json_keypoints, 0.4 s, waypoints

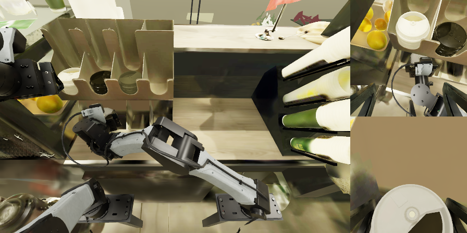R 343 317 81, 94 28 -17, 29 -96 4, 88. L 197 331 347, 67 19 -72, 27 -96 0, 86. Camera -79 13 568, 65 -2 -76, -1 -100 2
{"right": {"points": [230.0, 283.7, 101.8, 327.6, 369.0, 78.7, 359.1, 265.7, 83.2]}, "left": {"points": [117.1, 307.9, 433.6, 211.6, 280.0, 347.2, 183.1, 381.6, 347.6]}}

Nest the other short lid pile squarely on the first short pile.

{"right": {"points": [232.5, 282.7, 100.6, 331.3, 364.5, 77.0, 360.4, 266.7, 81.2]}, "left": {"points": [117.3, 308.6, 433.1, 211.4, 279.4, 346.3, 183.3, 382.1, 346.6]}}
